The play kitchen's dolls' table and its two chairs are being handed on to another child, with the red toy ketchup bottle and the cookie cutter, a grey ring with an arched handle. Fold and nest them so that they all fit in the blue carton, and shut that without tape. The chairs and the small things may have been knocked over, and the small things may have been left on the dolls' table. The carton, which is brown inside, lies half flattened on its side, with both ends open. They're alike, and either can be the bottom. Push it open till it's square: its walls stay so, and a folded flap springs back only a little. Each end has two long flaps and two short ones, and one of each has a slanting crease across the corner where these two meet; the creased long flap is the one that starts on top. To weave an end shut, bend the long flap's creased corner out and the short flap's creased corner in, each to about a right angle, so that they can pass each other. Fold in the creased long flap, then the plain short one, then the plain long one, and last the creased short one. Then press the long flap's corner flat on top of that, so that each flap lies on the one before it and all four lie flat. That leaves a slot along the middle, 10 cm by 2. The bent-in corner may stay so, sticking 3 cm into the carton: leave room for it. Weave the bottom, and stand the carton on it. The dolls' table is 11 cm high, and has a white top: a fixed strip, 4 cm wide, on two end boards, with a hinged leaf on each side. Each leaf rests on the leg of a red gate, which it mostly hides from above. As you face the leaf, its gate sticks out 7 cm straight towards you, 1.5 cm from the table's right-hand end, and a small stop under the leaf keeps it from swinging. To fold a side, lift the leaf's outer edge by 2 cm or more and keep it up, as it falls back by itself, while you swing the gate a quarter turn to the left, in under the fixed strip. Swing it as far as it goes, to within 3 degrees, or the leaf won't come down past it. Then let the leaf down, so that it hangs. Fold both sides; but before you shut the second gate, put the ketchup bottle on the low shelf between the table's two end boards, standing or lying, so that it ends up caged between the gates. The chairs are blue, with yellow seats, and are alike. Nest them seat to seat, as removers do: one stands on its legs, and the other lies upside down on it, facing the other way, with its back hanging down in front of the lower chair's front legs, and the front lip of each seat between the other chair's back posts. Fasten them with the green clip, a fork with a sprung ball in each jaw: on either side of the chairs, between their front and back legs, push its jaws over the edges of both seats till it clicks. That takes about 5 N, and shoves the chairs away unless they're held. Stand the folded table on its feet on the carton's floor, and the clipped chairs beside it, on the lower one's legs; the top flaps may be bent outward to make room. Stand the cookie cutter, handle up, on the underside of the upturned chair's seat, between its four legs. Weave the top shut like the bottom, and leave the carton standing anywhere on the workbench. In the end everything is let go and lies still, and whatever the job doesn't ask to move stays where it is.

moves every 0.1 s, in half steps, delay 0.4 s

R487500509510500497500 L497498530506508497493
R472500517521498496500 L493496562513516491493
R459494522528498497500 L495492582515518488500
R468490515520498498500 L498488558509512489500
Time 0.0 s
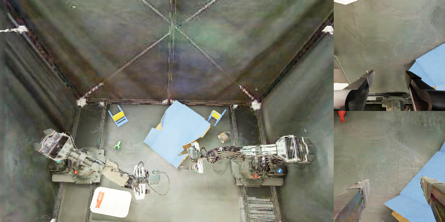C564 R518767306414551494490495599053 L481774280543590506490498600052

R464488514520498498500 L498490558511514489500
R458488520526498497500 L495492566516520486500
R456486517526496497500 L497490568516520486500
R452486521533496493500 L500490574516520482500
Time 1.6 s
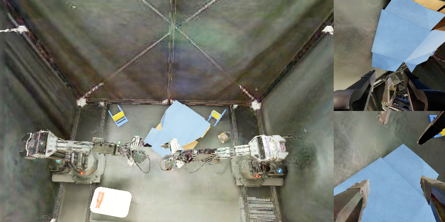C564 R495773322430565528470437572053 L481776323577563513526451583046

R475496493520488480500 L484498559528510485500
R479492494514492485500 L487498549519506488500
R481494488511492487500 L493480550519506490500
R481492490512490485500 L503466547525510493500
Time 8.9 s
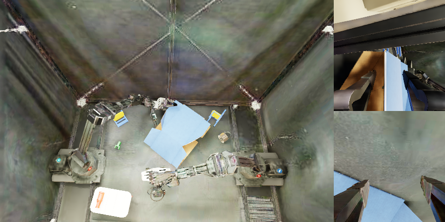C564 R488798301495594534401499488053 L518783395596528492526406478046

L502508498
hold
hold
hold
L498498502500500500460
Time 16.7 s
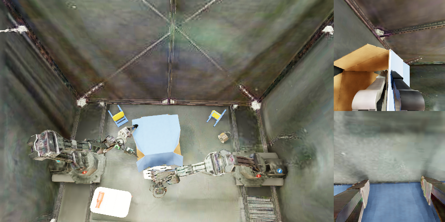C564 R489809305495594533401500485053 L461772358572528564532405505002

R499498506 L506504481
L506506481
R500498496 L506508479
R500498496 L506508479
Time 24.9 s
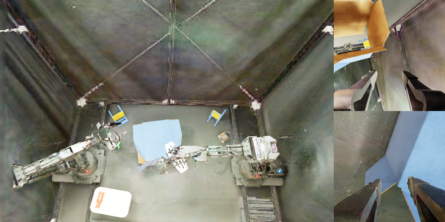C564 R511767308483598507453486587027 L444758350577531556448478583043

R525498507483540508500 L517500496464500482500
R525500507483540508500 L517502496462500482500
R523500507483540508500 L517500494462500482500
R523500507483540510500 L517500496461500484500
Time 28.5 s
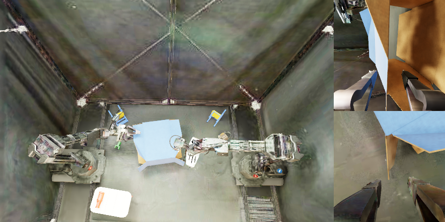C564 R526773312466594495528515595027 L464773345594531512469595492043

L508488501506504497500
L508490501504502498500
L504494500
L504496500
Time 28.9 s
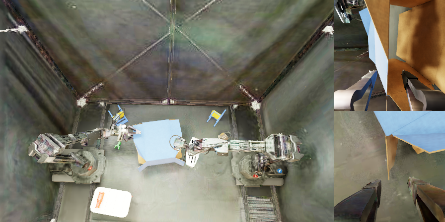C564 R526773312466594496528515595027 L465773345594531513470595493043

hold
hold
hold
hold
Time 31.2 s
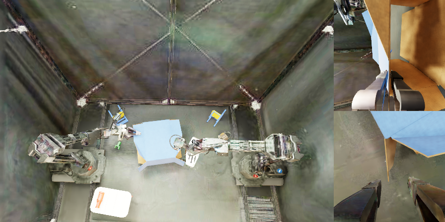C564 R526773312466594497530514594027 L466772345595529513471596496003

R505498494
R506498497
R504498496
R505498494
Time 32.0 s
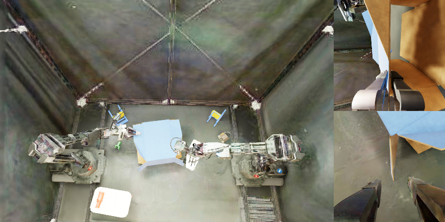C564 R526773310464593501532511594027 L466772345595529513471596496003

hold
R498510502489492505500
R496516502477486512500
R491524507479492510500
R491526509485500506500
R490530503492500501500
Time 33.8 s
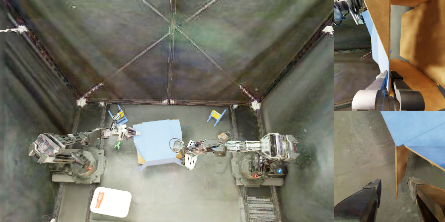C564 R523781309459590488523524594027 L466772345595529513471596496003

R502508500
R502506500
hold
hold
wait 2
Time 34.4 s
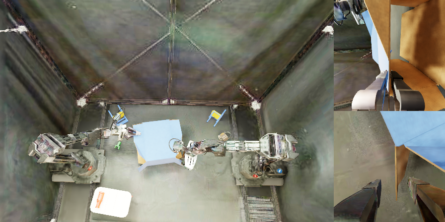C564 R523782309459590487523524594027 L466772345595529513471596496003

R498500498489498513481
R494502495477498524481
R492500499471502531491
R492494497468504535500
R490492495468504537500
R490492495468504537500
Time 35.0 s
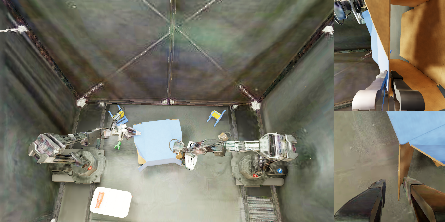C564 R523783308457588483519528594012 L466772345595529513471596496003

R489494493468506537500
R489496493466506537500
R489498491468504537500
R491500493470502537500
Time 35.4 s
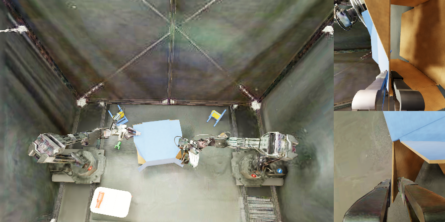C564 R522784308440574468509545589006 L466772345595529512471596496002

R488498495474502539500
R489496493473502541500
R488496495475502542500
R490496495479502544500
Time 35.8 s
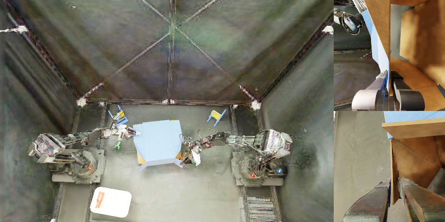C564 R521784307426553458497559581006 L466772345595529512471596496002

R490496497481502544500
R490496501481502544500
R494496501487502529500
R498496502493500513500
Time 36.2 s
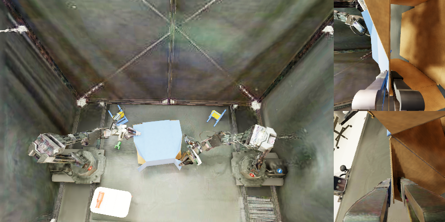C564 R519785305417528452480566572006 L466772345595529512471596496002

R498492504497500506500
R496494504
R498494504
R498494504
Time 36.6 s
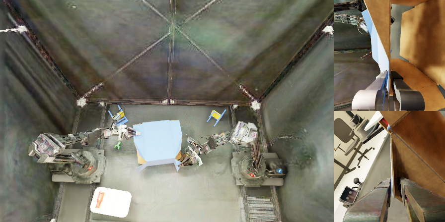C564 R518785304413506451467567566006 L466772345595529512471596496002

R498494502
R498494502
R498494504
R498496504
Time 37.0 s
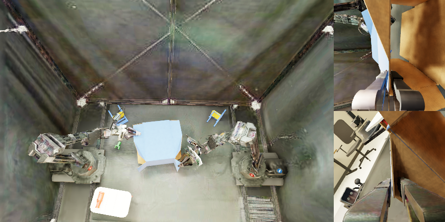C564 R517785304413505451466567566006 L466772345595529512471596496002

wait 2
R500498500500500500520
R500498500500500500520
R502500498500500500512
R502500498
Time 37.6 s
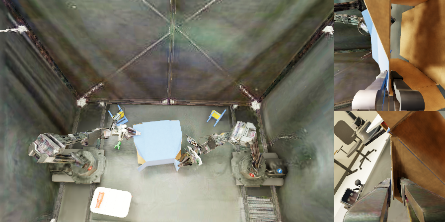C564 R517785305413504451466567566006 L466772345595529513471596496002

R502498496
hold
hold
R523500510
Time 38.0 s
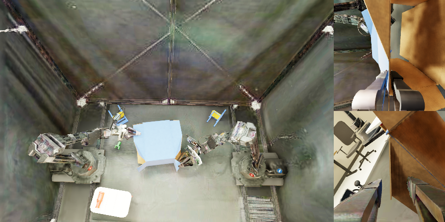C564 R517785305413504451466567566026 L466772345595529513471596496002

R546496523
R549462527
R542430523
R525396507
R514384501
R506378499
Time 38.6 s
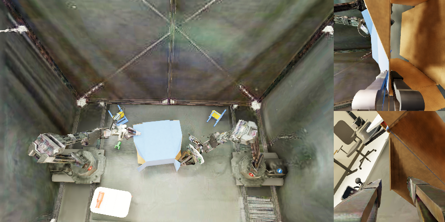C564 R521784308413504451466566566026 L466772345595529513471596496002

R502376498
R499416510495508487500
R494454517488514477500
R493486523485518468500
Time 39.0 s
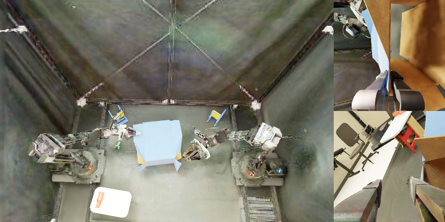C564 R525765310413503451465567566026 L466772345595529513471596496002

R493496525483520468500
R491500527483522466500
R491502525483520466500
R492500523485520468500
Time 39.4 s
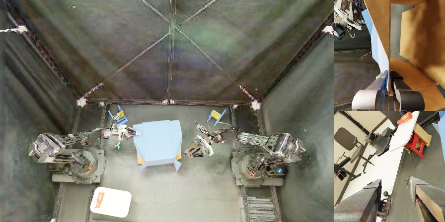C564 R526752310411509455476573563026 L466772345595529513471596496002

R492500519485518468500
R490500519485518466500
R490500521485518466500
R490498521487518466500
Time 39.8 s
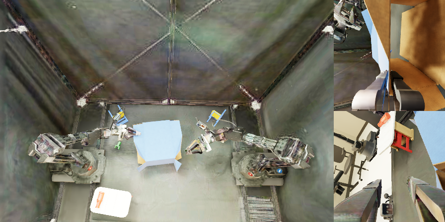C564 R526752315409524465501583555026 L466772345595529513471596496002

R492498523487518468500
R490498521487518468500
R490498521487518468500
R490498521487518466500
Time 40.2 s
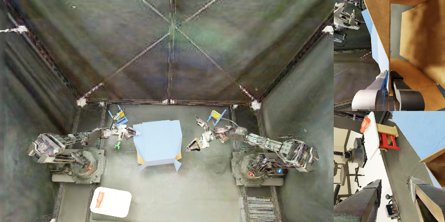C564 R526753318412539472525587543026 L466772345595529513471596496002

R490498523487518466500
R490498523487516466500
R489500525487516466500
R490502523485516466500
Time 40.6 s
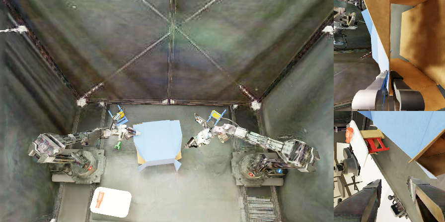C564 R526753321419554477548583528026 L466772345595529513471596496002

R490502523485516466500
R490500521485516468500
R488502521485518466500
R488502521485518466500
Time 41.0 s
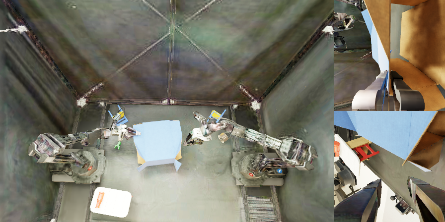C564 R526753325430568479567573512026 L466772345595529513471596496002

R488502521485518466500
R490500523485518468500
R490500521483516468500
R488510517488512477500
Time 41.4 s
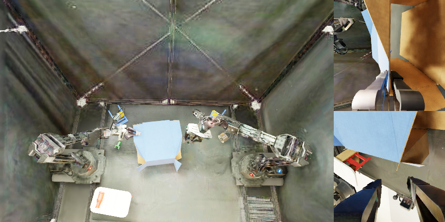C564 R526753328443579479582558496026 L466772345595529513471596496002

R489516513493508487500
R489520511497506494500
R489518509498504496500
R489516511498504496500
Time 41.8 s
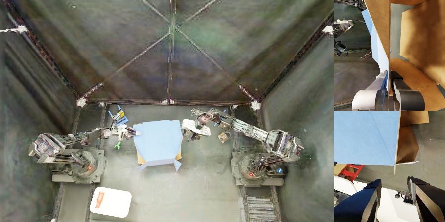C564 R526753331457587475590539482026 L466772345595529513471596496002

R489518509498504496500
R489516509498506496500
R489512509
R491508507
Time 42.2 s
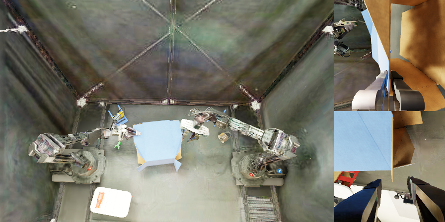C564 R526756331462588473592533478026 L466772345595529513471596496002

R489504507
R491504507
R491504507
R491502507
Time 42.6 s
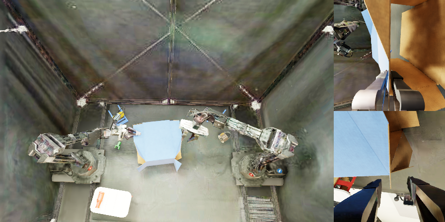C564 R526759331464589472592530477026 L466772345595529513471596496002

R491500505
R494498503
R496500504
hold
hold
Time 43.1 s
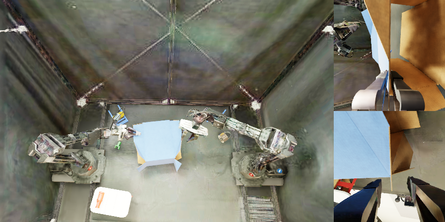C564 R525759332464589473592530476026 L466772345595529512471596496002

hold
hold
R493514489500498498500
R488528481
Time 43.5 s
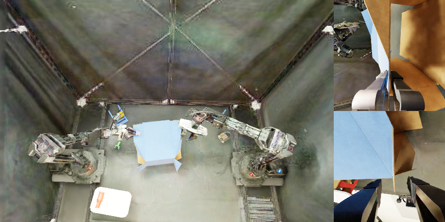C564 R525759332463589473592531476026 L466772345595529512471596496002

R488526479
R492530479
R496532483
R497532486498500496500
R499524486
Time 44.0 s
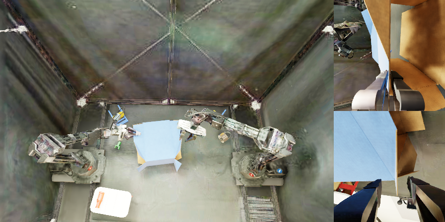C564 R523761332463589474592531476026 L466772345595529512471596496002

R499520486
R501522488
R501524488
R499524486
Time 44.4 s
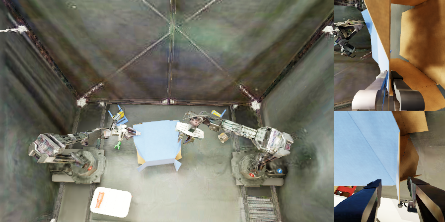C564 R521765330463589474592531476026 L466772345595529512471596496002

R500524484
R501518488
R505512490
R507510491
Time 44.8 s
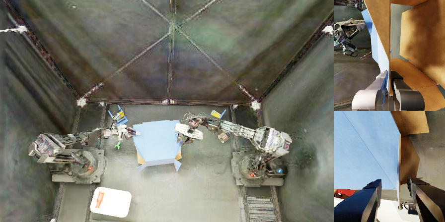C564 R520767330464590474592530476026 L466772345595529512471596496002

R507510491
R507510491
R507510491
R503506492
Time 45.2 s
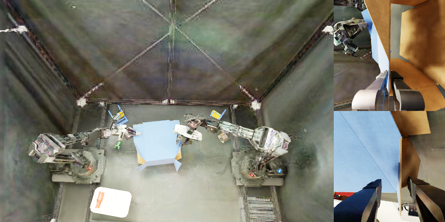C564 R519768329464590474592530476026 L466772345595529512471596496002

R502502496
hold
hold
R502516500489506509482
R504534502478512518482
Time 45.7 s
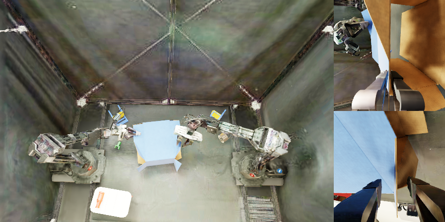C564 R520770328465590473593529476026 L466772345595529512471596496002

R497540510475512528490
R493540511477508532500
R493528511486506521500
R491520509491508525500
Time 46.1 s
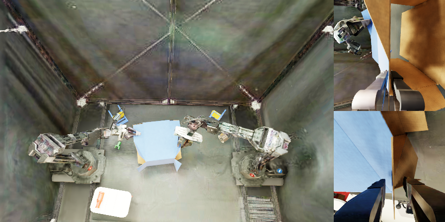C564 R520771327462587470592531475013 L466772345595529512471596496002

R489518509494506534500
R485516508496508540500
R485516506494510542500
R487512507494514542500
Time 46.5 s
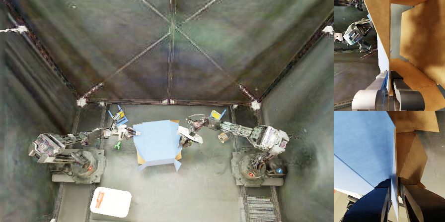C564 R519777327448576461585542469005 L466772345595529513471596496002

R487508507494516542500
R489506507494518540500
R489506507492518539500
R489504507494518542500
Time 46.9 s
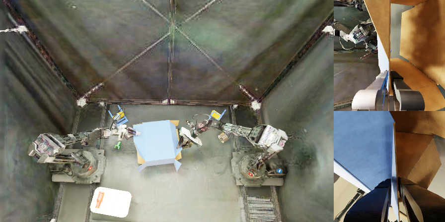C564 R517780327431561461572562469005 L466772345595529513471596496002

R491504507494518542500
R491502507494518542500
R493502505494516542500
R496500502493512527500
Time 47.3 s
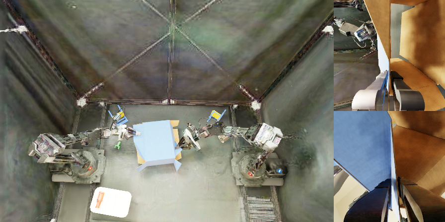C564 R515781326415541466552577463005 L466772345595529513471596496002

R498500500495506512500
hold
hold
hold
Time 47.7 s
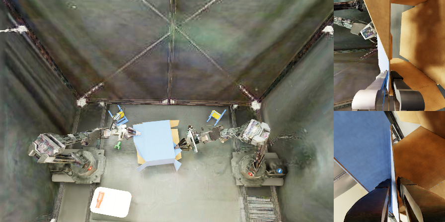C564 R514782327406518473529586458005 L466772345595529513471596496002

hold
hold
hold
hold
R502498500500500502512
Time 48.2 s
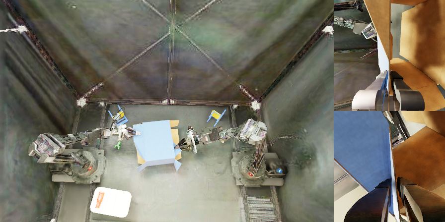C564 R513782327405515474526586456005 L466772345595529513471596496002

R500500498500498500512
R500498500500500500507
hold
hold
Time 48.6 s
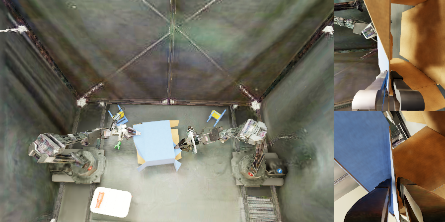C564 R513782327405515474525586456007 L466772345595529513471596496002

hold
R519496506
R535492512
R541488514
R529488515
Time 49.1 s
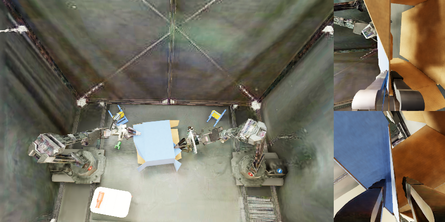C564 R513782327405515474525586456016 L466772345595529513471596496002

R525490511
R523488508
R525488511
R523490510
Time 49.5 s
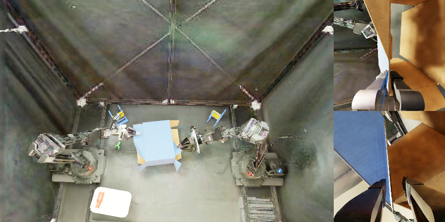C564 R518782328405515474526586456016 L466772345595529513471596496002

R521492508502500504500
R519492510
R519492510
R515494508
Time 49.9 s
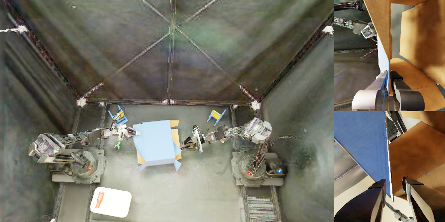C564 R522781329405515473526586456016 L466772345595529513471596496002

R511494507
R507494507
R506494503
R504496502
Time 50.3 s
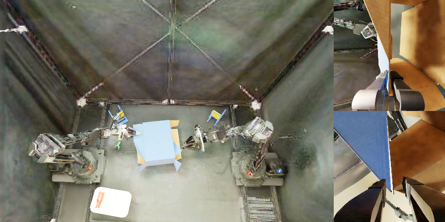C564 R525781329405514473526586456016 L466772345595529513471596496002

R504496504
R503494506
R504496504
R502498502
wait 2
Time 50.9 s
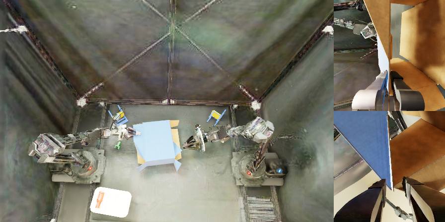C564 R525780330405514473525586456016 L466772345595529513471596496002

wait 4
R500456500500500500484
R500410502498500498484
R493420529503502488495
R486452559508502479500
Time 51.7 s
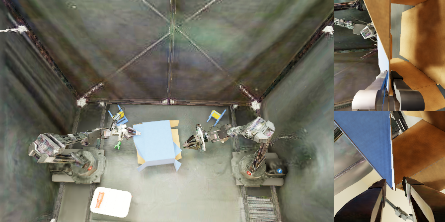C564 R526780330405514473525587457016 L466772345595529513471596496002

R482478571510504477500
R480488578510504477500
R477496582511504473500
R479498580511504475500
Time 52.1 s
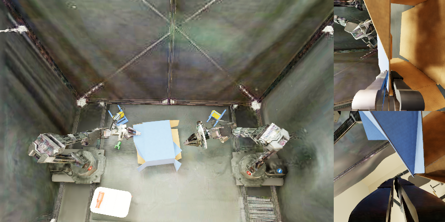C564 R525769332405518473529585456000 L466772345595529513471596496002

R479502582511504473500
R477506586511504471500
R477506582511504473500
R477502586511504475500
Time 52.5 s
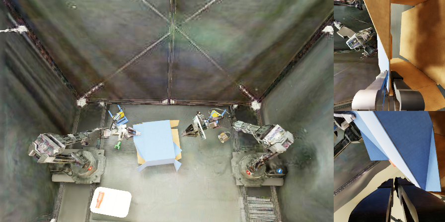C564 R523767344409533476541582460000 L466772345595529513471596496002

R476502590511504471500
R479502584511504475500
R479506586513504475500
R478510590511504473500
